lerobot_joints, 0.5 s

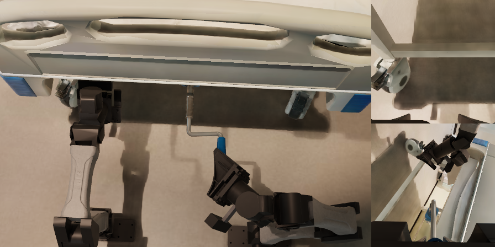R joints 92 51 92 -66 42 -90, 142 -92 456, 65 69 -31, -2 42 91, 23. L joints 0 71 71 -42 -1 1, 333 252 227, 74 2 -67, 0 -100 -2, 74. Camera -201 -25 1618, 34 2 -94, 5 -100 0
{"right_j1.pos": 92.0, "right_j2.pos": 51.1, "right_j3.pos": 92.4, "right_j4.pos": -66.0, "right_j5.pos": 42.2, "right_j6.pos": -90.3, "right_grip.pos": 31, "left_j1.pos": -0.2, "left_j2.pos": 71.5, "left_j3.pos": 71.0, "left_j4.pos": -41.7, "left_j5.pos": -0.9, "left_j6.pos": 0.6, "left_grip.pos": 100}

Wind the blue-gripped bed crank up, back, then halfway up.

{"right_j1.pos": 92.2, "right_j2.pos": 44.4, "right_j3.pos": 53.8, "right_j4.pos": -38.1, "right_j5.pos": 43.1, "right_j6.pos": -89.4, "right_grip.pos": 0, "left_j1.pos": -0.2, "left_j2.pos": 71.5, "left_j3.pos": 71.0, "left_j4.pos": -41.7, "left_j5.pos": -0.9, "left_j6.pos": 0.6, "left_grip.pos": 100}
